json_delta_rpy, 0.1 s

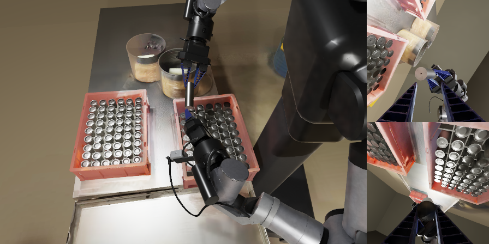R 332 -105 263, 15 71 -69, -91 -17 -37, 30. L 319 29 264, 42 -87 -26, 50 -1 87, 44. Camera 296 468 860, 6 -57 -82, -99 -10 0

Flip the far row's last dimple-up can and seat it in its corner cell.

{"right": {"position": {"x": -1.8, "y": 3.0, "z": 0.6}, "rotation": {"roll": 2.6, "pitch": 0.9, "yaw": -0.8}, "grip": 0.00}, "left": {"position": {"x": 0.2, "y": -0.9, "z": -0.1}, "grip": 0.43}}
